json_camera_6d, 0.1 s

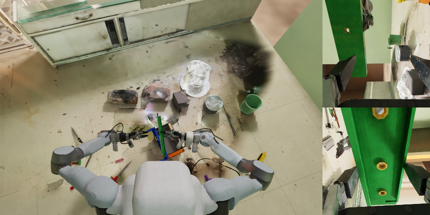R 1 172 1163, -99 -13 4, 1 -41 -91, 70. L -95 185 1239, 99 -11 7, -2 40 91, 85. Camera 1509, 2 -41 -91
{"right": {"position": [0.001, 0.172, 1.163], "rotation": [-0.133, 0.903, -0.409, 0.015, -0.411, -0.911], "gripper": 0.070}, "left": {"position": [-0.095, 0.185, 1.239], "rotation": [0.131, 0.908, -0.398, -0.021, 0.404, 0.915], "gripper": 0.085}}

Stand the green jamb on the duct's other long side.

{"right": {"position": [0.002, 0.173, 1.164], "rotation": [-0.133, 0.903, -0.409, 0.017, -0.411, -0.912], "gripper": 0.056}, "left": {"position": [-0.095, 0.185, 1.239], "rotation": [0.133, 0.908, -0.398, -0.020, 0.404, 0.914], "gripper": 0.086}}
